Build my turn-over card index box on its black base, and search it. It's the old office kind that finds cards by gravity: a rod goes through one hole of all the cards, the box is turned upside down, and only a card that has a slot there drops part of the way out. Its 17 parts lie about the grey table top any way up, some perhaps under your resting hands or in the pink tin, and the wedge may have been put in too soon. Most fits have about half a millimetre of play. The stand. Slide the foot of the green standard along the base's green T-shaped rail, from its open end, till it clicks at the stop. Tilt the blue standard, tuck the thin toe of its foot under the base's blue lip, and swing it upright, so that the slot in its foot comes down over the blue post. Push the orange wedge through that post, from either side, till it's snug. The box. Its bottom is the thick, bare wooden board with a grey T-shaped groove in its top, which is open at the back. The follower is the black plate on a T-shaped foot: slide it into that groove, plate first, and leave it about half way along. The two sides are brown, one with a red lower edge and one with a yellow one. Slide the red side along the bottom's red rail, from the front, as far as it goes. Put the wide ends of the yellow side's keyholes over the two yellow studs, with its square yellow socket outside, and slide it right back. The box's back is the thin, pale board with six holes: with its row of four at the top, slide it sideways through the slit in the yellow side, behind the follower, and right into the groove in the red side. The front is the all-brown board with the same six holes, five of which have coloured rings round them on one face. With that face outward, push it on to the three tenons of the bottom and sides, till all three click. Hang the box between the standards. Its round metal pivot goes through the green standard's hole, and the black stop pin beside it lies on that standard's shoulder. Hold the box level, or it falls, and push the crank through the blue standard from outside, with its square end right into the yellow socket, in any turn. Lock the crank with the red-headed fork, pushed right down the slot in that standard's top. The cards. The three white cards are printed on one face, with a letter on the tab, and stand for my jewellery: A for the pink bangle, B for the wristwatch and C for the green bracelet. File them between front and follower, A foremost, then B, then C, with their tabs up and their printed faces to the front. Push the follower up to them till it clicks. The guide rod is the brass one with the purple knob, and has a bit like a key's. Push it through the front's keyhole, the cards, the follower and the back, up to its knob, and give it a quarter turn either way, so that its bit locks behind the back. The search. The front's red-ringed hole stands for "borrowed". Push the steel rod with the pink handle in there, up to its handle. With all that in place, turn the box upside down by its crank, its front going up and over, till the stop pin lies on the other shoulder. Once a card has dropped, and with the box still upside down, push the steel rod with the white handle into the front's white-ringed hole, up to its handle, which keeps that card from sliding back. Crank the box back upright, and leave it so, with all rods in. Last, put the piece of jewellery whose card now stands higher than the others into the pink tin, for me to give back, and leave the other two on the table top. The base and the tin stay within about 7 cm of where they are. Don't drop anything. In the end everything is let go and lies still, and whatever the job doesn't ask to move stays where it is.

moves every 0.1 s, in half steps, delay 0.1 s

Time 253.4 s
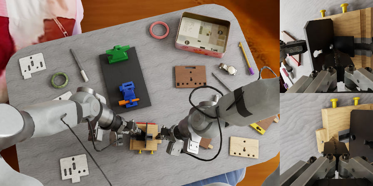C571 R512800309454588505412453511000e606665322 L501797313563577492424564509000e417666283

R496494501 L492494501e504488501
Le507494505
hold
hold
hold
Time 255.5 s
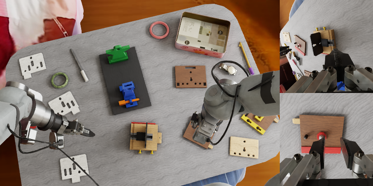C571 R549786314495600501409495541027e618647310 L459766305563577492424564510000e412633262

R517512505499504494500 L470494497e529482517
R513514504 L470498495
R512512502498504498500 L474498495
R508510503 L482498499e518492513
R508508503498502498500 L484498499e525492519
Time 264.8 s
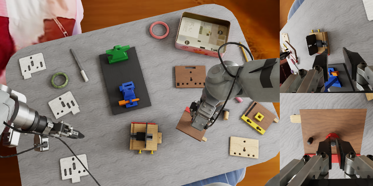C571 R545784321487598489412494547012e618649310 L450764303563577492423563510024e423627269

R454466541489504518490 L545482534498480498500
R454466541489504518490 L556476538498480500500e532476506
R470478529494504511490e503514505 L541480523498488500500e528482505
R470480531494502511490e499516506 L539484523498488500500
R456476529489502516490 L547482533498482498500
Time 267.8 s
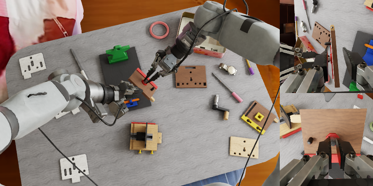C571 R502764350437567461428468562012e606676323 L497756339561574528437567462024e426627271

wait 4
L511512506
L521522510
L519520507
L513516506e484526509
L513514508e481528507
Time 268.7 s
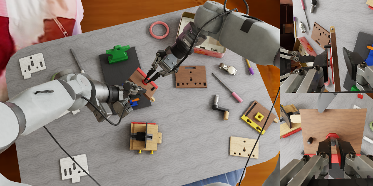C571 R502764351437567461428468562012e606676323 L500760340561574528436567462024e427630274

L515512507
L511510504
L506508503
L508508503e487518502
L509508506e485520503
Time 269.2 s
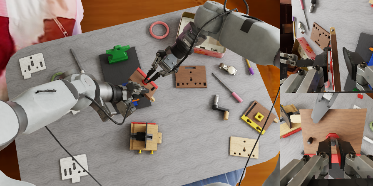C571 R502764351437567461428468562012e606676323 L503763341561574528436567462024e426634276

L511508504
L506506503
hold
hold
hold
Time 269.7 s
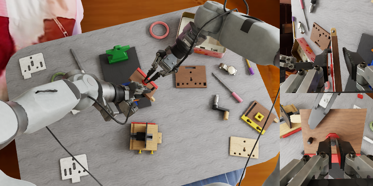C571 R502764351437567461428468562012e606676323 L504765342561574528436567462024e424637277

hold
L500498502500500498477
L500498502500500498477
L500500500500500500486
L500500500500500500493
L500500500500500500493
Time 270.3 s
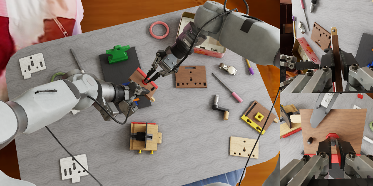C571 R502764351437567461428468562012e606676323 L504764342561574528437567462009e424637277

L500500500500500500493
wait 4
R500500500500500500514
R500500500500500500512
R500500500500500500510
hold
hold
hold
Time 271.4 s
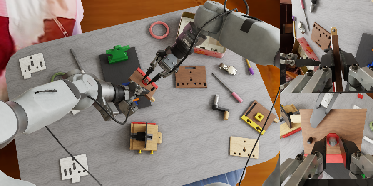C571 R502764351437567461428468562023e606676322 L504765342561574528437567462009e424637277

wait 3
R513486506
R526472515
R530464524
R528464525
R516480515e513504494
R505492507e507510497
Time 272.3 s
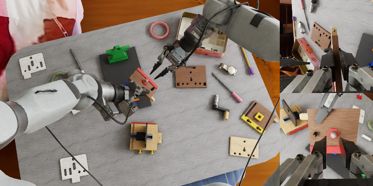C571 R508758353437567460428469562023e608674321 L504765342561574528437567462009e424637277

hold
hold
hold
hold
R500474490511494498478
R500446480521486498478
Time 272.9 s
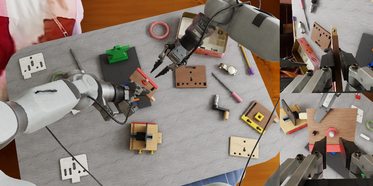C571 R509757354438568462428468561018e610674320 L504765342561574528437567462009e424637277

R494438479518486499487
R495444469518486499500
R499446457523484498500 Le487508496
R497450461518486499500 Le485510493
R495462450520484500500e530488479
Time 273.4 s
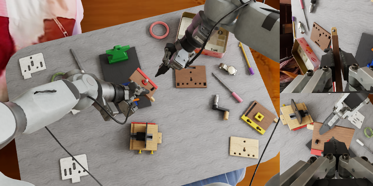C571 R509745348443576467421461547000e616666316 L504765342561574528436567462009e423638277

R499472439523484498500e537490474
R494472440518486499500
R497488438518484499500
R500504433523482498500
R499504439516486499500
